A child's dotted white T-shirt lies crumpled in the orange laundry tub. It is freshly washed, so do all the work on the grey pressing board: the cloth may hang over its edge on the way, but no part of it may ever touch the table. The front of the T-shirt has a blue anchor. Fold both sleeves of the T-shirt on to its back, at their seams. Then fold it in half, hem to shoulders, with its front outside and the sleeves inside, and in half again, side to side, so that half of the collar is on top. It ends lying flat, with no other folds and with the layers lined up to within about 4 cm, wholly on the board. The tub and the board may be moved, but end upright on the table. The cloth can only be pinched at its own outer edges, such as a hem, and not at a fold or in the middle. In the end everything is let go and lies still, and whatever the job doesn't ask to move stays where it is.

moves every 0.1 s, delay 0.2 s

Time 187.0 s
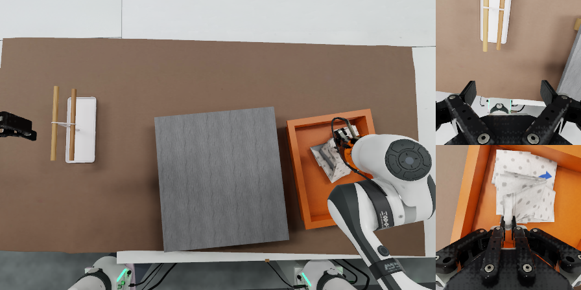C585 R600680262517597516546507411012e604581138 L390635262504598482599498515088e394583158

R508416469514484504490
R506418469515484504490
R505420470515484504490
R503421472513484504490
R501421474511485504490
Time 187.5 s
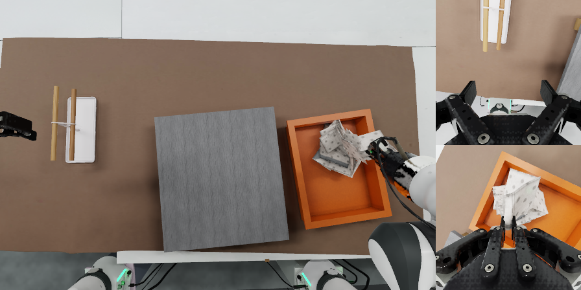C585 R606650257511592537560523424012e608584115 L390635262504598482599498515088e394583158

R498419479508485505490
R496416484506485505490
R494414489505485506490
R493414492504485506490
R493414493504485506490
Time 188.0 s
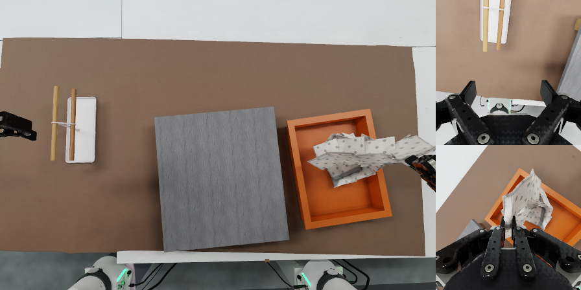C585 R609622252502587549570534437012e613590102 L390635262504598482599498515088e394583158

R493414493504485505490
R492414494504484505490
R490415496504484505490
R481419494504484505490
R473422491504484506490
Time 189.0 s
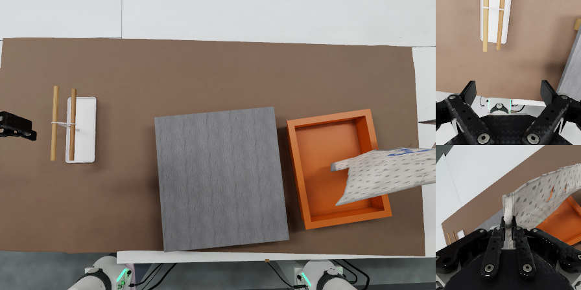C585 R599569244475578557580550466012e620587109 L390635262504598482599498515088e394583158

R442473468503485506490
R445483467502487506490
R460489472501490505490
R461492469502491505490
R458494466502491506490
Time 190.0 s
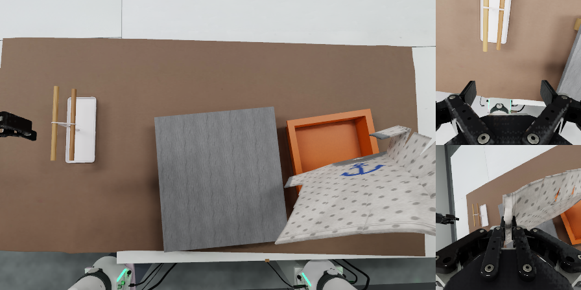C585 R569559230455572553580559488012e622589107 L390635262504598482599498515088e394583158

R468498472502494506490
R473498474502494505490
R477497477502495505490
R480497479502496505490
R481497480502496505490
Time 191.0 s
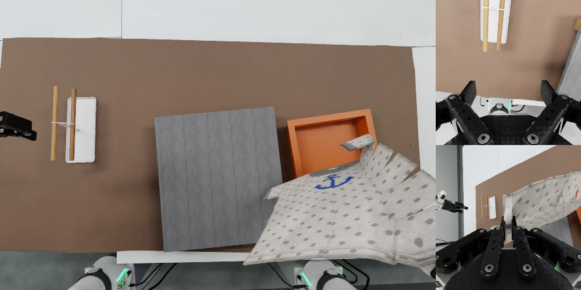C585 R557560224448568551578563495012e623591103 L390635262504598482599498515088e394583158

R489496483501498504490
R490495484501498504490
R491495484501498504490
R491495484501498504490
R493497486501498503490
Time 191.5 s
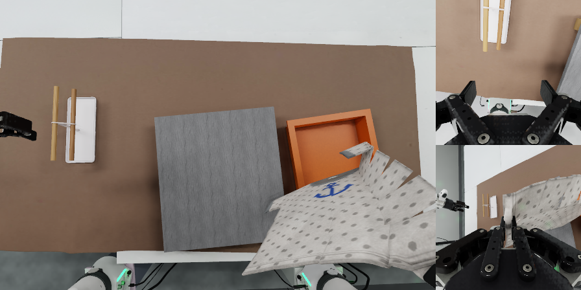C585 R555560223447568551577564496012e624591102 L390635262504598482599498515088e394583158

R496498491
R499500496
hold
R500500503
R500500503
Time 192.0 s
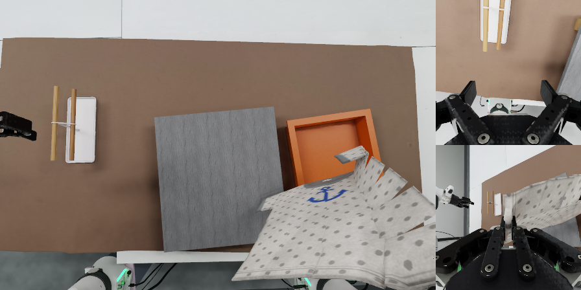C585 R553559219444565551575566498012e624593100 L390635262504598482599498515088e394583158

R500499503
R500499502
R500499502
R500499502
R500499502
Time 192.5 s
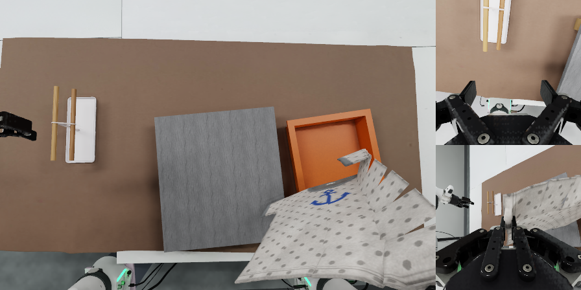C585 R553559219444566551575566498012e624593100 L390635262504598482599498515088e394583158

R500499502
R500499502
R500499502
R500499502
R500499502
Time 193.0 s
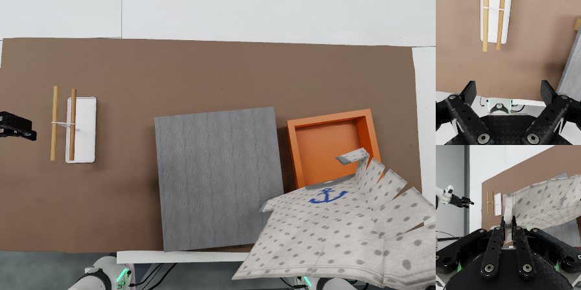C585 R553559219444566551575566498012e624593100 L390635262504598482599498515088e394583158

R501498502
R501498502
R501498501
hold
hold
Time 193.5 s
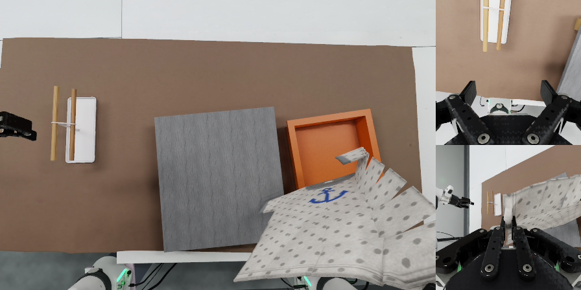C585 R553559219444566551575566498012e624593100 L390635262504598482599498515088e394583158

hold
hold
hold
hold
hold
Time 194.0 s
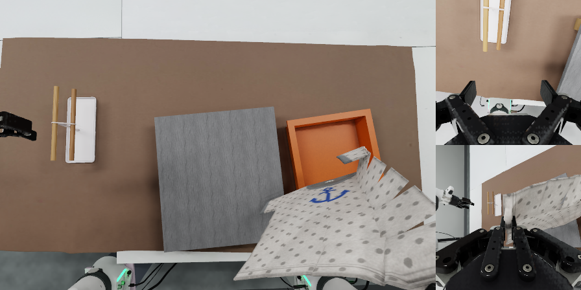C585 R553559220444565551575566498012e624593100 L390635262504598482599498515088e394583158

hold
hold
hold
hold
hold
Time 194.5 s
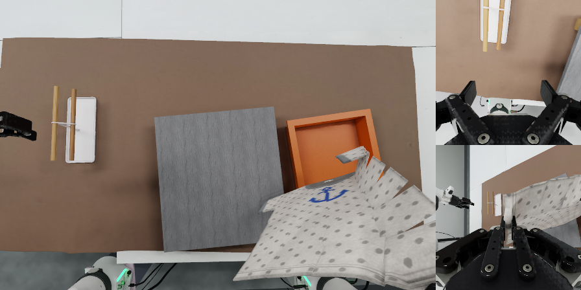C585 R553559220444565551575566498012e624593100 L390635262504598482599498515088e394583158

hold
hold
hold
hold
hold
hold
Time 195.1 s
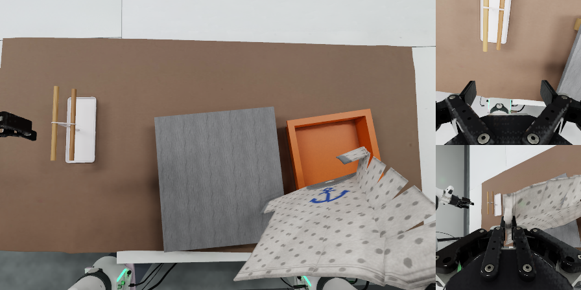C585 R553559219444566551575566498012e624593100 L390635262504598482599498515088e394583158

hold
hold
hold
hold
hold
hold
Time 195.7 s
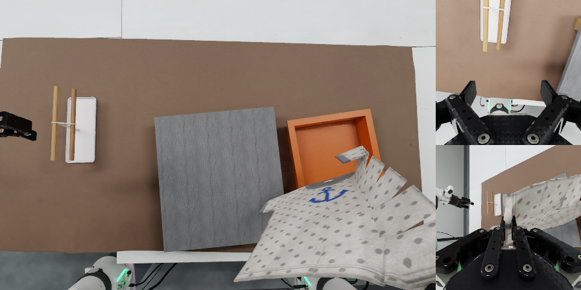C585 R553559219444566551576566498012e624593100 L390635262504598482599498515088e394583158

hold
hold
hold
hold
hold
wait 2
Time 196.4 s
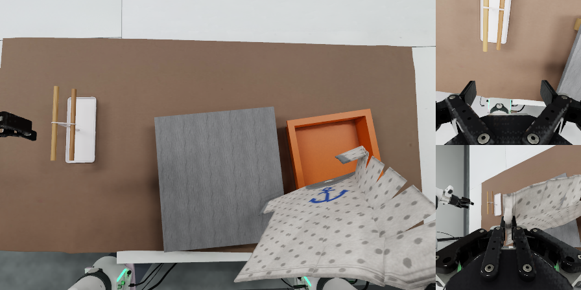C585 R553559219444566551576566498012e624593100 L390635262504598482599498515088e394583158

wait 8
R495500498499502500490
R490500496498503500490
R476499491496507500490
R464499488495512501490
R455499485494515501490
R452499486494517501490
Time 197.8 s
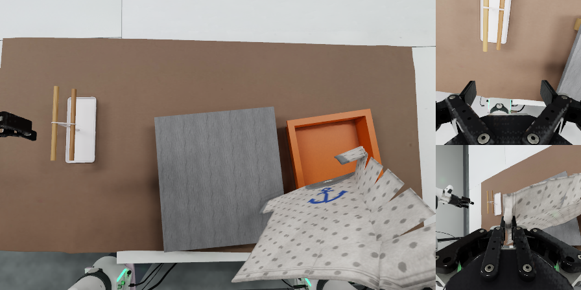C585 R549559217446567551575566494012e622592100 L390635262504598482599498515088e394583158

R463499491495515501490
R465498492495515501490
R465498491495516501490
R471497492496513501490
R467496491496514501490
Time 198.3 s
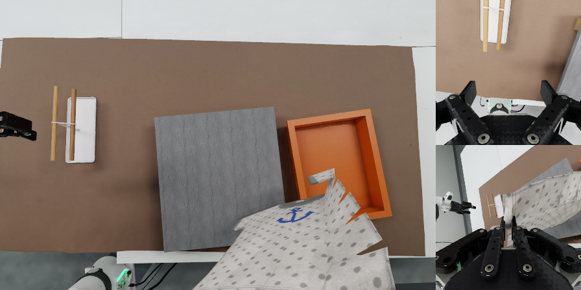C585 R533560211453570554572566478012e613592099 L390635262504598482599498515088e394583158

R465496490496516501490
R471496492497515501490
R468495491498516500490
R466495491498517500490
R473494493499515500490
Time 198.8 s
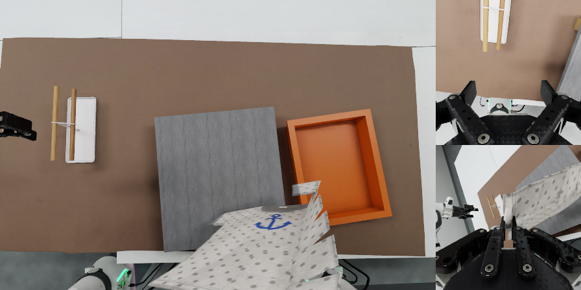C585 R520560206459572556567565464012e605591100 L390635262504598482599498515088e394583158

R469493492500516501490
R467492491500517501490
R472492492500515501490
R469492490500515501490
R469491491501515502490
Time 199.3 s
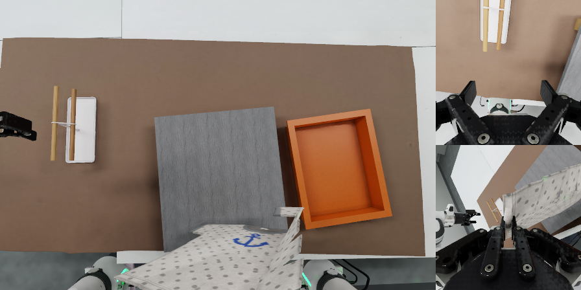C585 R507561202467574558559564452012e596590103 L390635262504598482599498515088e394583158

R472491491501515502490
R474490492501514502490
R478490493502512502490
R482489494502511502490
R486489495503510501490
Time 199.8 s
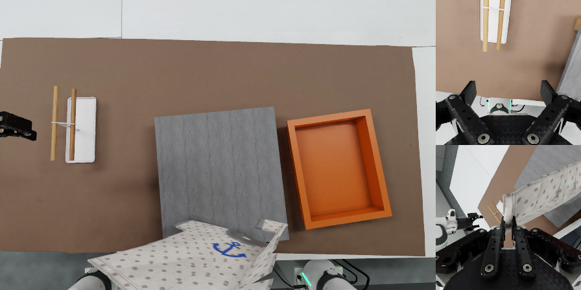C585 R496561198474575560551564442012e588589107 L390635262504598482599498515088e394583158

R489490496503509501490
R491490496503507501490
R492490496503507502490
R493491496503507502490
R492491496503507501490
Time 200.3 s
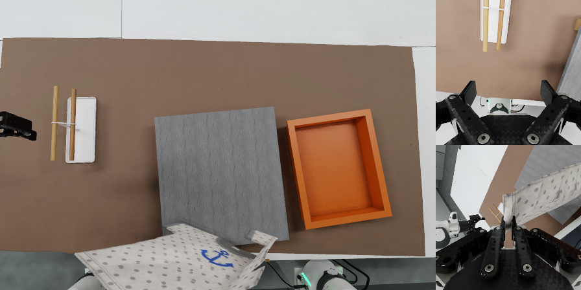C585 R491561196478576561547564439012e583589111 L390635262504598482599498515088e394583158

R493491496503506501490
R495491497503506501490
R498491498503505501490
R500491498504504501490
R501492498504504501490
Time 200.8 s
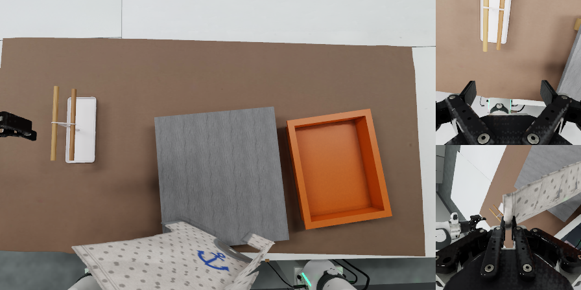C585 R488560196479576562545563437012e580589113 L390635262504598482599498515088e394583158

R501492498504504501490
R501492498504504501490
R500494497503503501490
R499496498
hold
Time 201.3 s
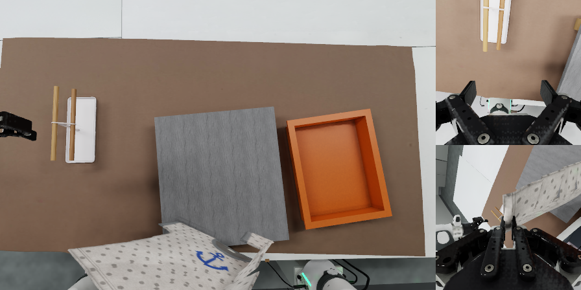C585 R488559195481574564543565437012e580589113 L390635262504598482599498515088e394583158

hold
hold
hold
hold
hold
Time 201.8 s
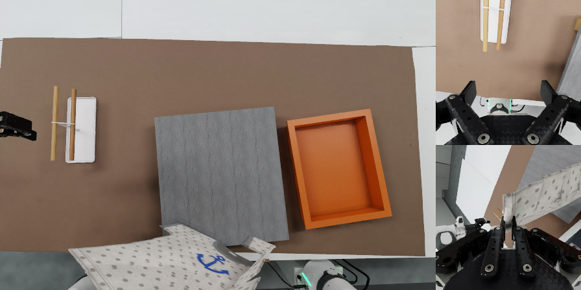C585 R488558195481573565542566437012e580589113 L390635262504598482599498515088e394583158

hold
hold
hold
hold
hold
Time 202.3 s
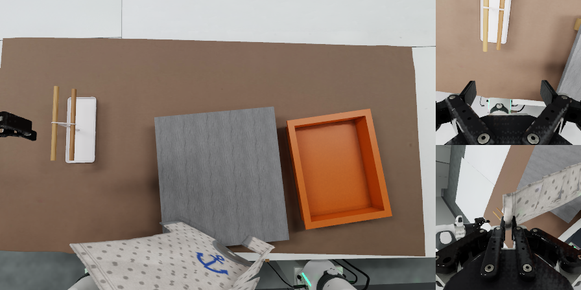C585 R488558195481574565542566437012e580589113 L390635262504598482599498515088e394583158

hold
hold
hold
hold
hold
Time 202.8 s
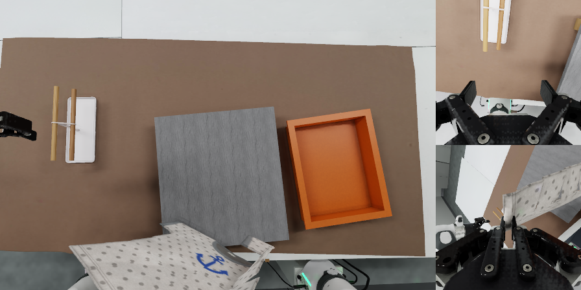C585 R488558195481574565542566437012e580589113 L390635262504598482599498515088e394583158

hold
hold
hold
hold
hold
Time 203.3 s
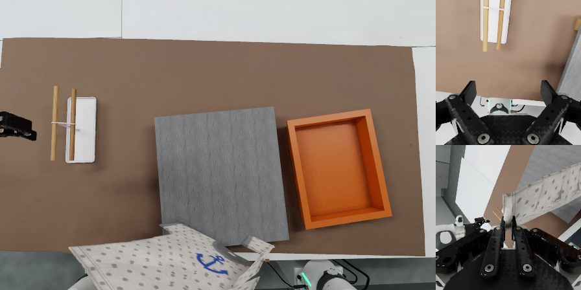C585 R488558195481574565542566437012e580589113 L390635262504598482599498515088e394583158

hold
hold
hold
hold
hold
hold
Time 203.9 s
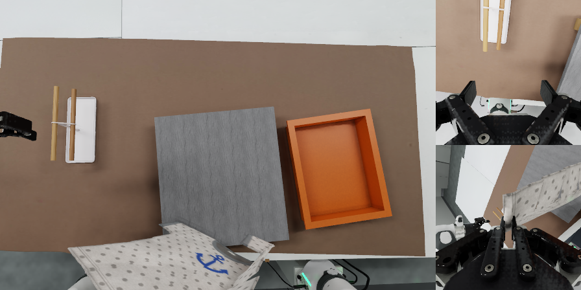C585 R488558195481574565542566437012e580589113 L390635262504598482599498515088e394583158

hold
hold
hold
hold
hold
hold
